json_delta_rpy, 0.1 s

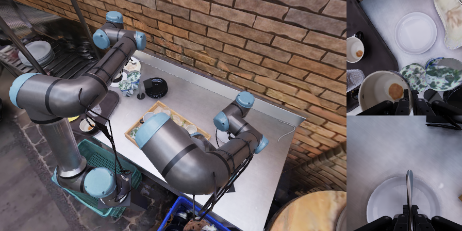R 243 -378 54, 0 0 -100, -3 100 0, 8. L 628 211 211, -10 17 -98, 50 -84 -19, 8. Camera -188 -47 1000, 51 -3 -86, -9 -100 -2

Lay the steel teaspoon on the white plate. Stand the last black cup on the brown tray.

{"right": {"position": {"x": 0.3, "y": 0.2, "z": -3.2}, "grip": 0.00}, "left": {"position": {"x": 4.5, "y": 27.0, "z": -4.3}, "rotation": {"roll": 0.0, "pitch": 0.0, "yaw": -1.6}, "grip": 0.00}}
